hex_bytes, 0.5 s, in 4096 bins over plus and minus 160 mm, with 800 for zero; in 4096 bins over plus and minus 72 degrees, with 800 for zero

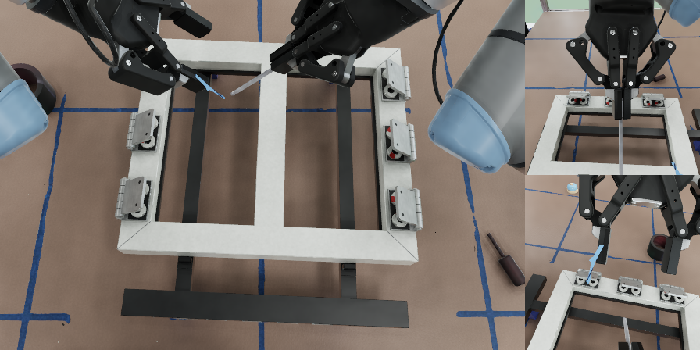R 30 432 304, -64 77 0, -11 -10 99, 5. L -63 420 302, 69 72 0, 0 1 -100, 66. Camera 798, 1 94 35, 100 -1 0

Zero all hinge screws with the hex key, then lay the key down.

8047FA8088037FF7F4FF47F980DA45800800800404
